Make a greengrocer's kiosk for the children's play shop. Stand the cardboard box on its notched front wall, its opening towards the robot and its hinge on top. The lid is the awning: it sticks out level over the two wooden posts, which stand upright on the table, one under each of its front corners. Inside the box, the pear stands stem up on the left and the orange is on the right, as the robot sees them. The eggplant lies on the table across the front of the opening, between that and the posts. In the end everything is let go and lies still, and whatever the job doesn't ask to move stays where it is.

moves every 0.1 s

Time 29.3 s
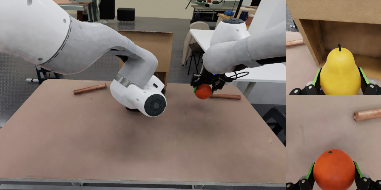C538 R578618405503599517599500483076e607509288 L497620410481548586597498523075e434517297

L495513522504502505490
L497514522502501502490
L497516520
L498514517
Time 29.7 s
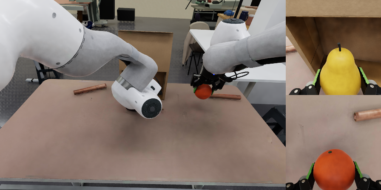C538 R578618405503599517599500483076e607509288 L495626419481544588598500522075e438522302

L498512516
L499510513
L499510511
L499510510
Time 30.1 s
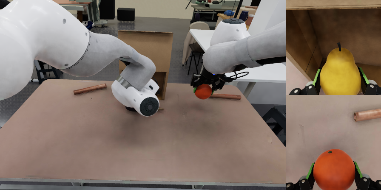C538 R578618405503599517599500483076e607509288 L493629424481544588598500522075e439525306

L499510510
L499508510
L499507508
L500507506
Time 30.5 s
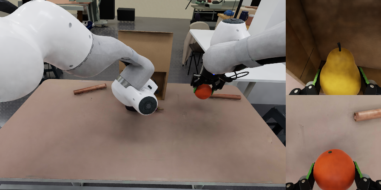C538 R578618405503599517599500483076e607509288 L493632428481544588598500522075e440527309

L500507505
L500507505
L500506504
L500505503
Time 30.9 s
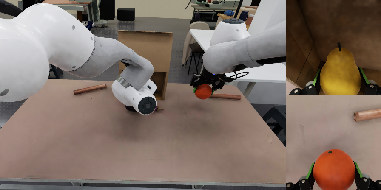C538 R578618405503599517599500483076e607509288 L492633430481544588598500522075e441528310

L500504502
L500504501
L501503501
L501502500499500500514
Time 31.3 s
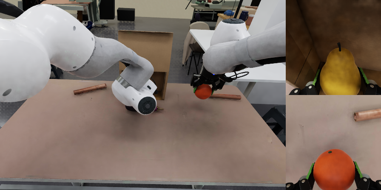C538 R578618405503599517599500483076e607509288 L492633430481544588598500522075e441528311

L501502500499500500510
L500503499499500500510
L500502500
hold
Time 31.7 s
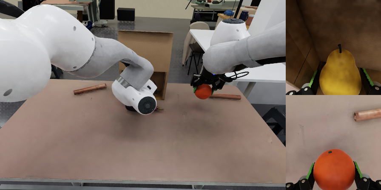C538 R578618405503599517599500483076e607509288 L492634430481545587598500522085e441528311

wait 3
L501498497
L502496494
L503489484
L503484476
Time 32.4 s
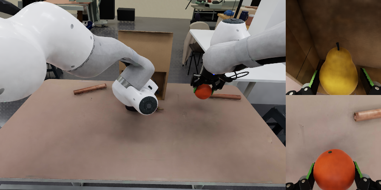C538 R578618405503599517599500483076e607509288 L494632427481545587598500521085e440526308

R496500500501500500490 L504479470
R493499500502500500490 L504479470
R492499499 L503481474
R484497499506500499490 L498481474499498499470
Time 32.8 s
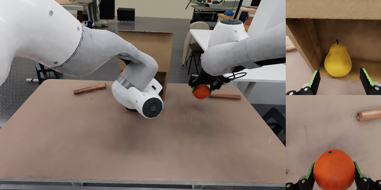C538 R575617405503598520599501483076e606509288 L496623415481545587598499522083e436520300

R475495500510500498490 L494481472498497497470
R477497497509500498490 L493484477498498497473
R478497498509501498490 L488490482497496495483
R474495502512501498490 L481495486496494492493
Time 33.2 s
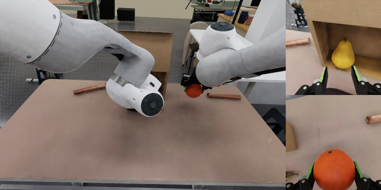C538 R564615406505594534599501483076e603508285 L493618407480550584596493527054e430515293

R469496499513500498490 L480494487496495492500
R472496497513500497490 L477494489495495491500
R473495501514500497490 L474498490494493490500
R471498500512500498490 L475498493495494491500
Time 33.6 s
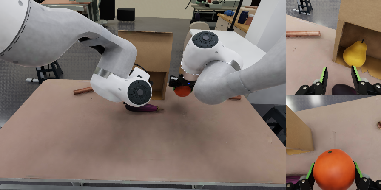C538 R551614405508585551599500484076e601508284 L483616403480559578591483537054e423511288

R471499500512501498490 L475497494495494490500
R470497501514501498490 L475498494494493490500
R470497500513501498490 L474499497494494491500
R471499500512501498490 L475499498495494491500
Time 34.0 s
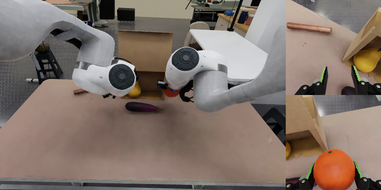C538 R538613404510575566599501484076e601509288 L472615402481567571584474547054e417509283

R469500503514500497490 L474500498494493490500
R470502502513500497490 L475500500494493491500
R471504504513501498490 L475500502494493491500
R470504508515501498490 L474502503493492490500
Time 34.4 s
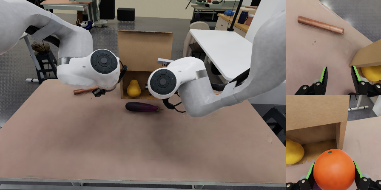C538 R525614405513560579599500484076e600513298 L462615403484576563574467559054e412508281

R473505506513500498490 L477502503494494492500
R480510511510501498490 L474501505493493491500
R485509520511501498490 L473503506492491489500
R487510515508500499490 L479502506494495492500
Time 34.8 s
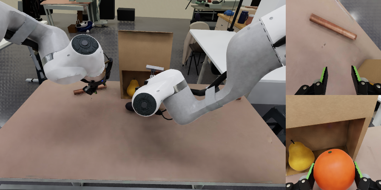C538 R516619409514546587599500484076e596520310 L450615406488583554561464570054e410508281

R494511514504500499490 L479503508494494492500
R501505520504500499490 L478506508492490490500
R500508516 L479503509494494493500
R500512514 L480504511494494493500
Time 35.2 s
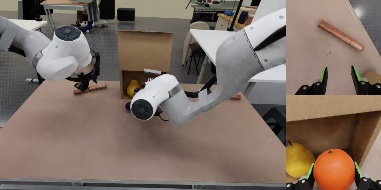C538 R515623415514543589599500484076e595525317 L441616410493589545549463579054e409508284

R502507516 L481507511492490490500
R502504512 L482505511494494493500
R501508510 L485504510494494494500
R501505511 L486506509491489491500
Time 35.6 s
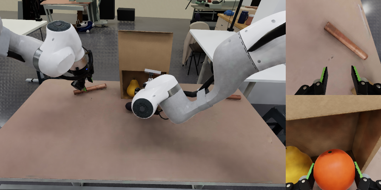C538 R516625420514543589599500484076e595528320 L434619414498593535533467588054e410509288

R502507514 L477507515490487489500
R502509513 L481506514491487490500
R502506511 L490505509491487490500
R501505510 L489504509490487490500
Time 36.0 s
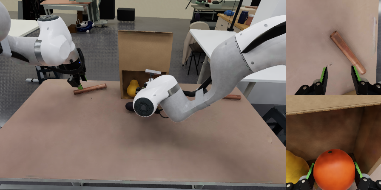C538 R517629425514543589599500484076e594531323 L426621420507597523510476597054e412512295

R501506511 L489504509491486491500
R501507511 L491504508492486492500
R501506509 L493503507492485492500
R501505508 L492504506492484492500
